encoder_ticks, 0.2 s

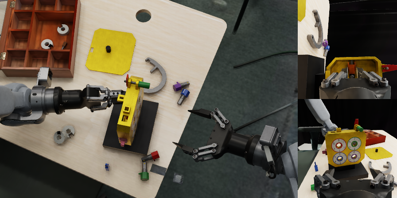R joints -40 61 -6 92 17 -14 -61, 418 81 117, 5 93 -36, 100 -5 0, 90. L joints -2 -27 97 -71 -137 23 72, 446 229 108, 45 -89 0, 1 0 100, 22. Camera 108 33 1015, 35 15 -92, 40 -92 0
1588,2745,1977,3090,2238,1888,1349,90,2025,1739,3146,1238,487,2305,2863,22

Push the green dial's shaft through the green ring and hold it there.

1588,2745,1977,3090,2238,1888,1349,90,2025,1739,3146,1237,487,2305,2863,28
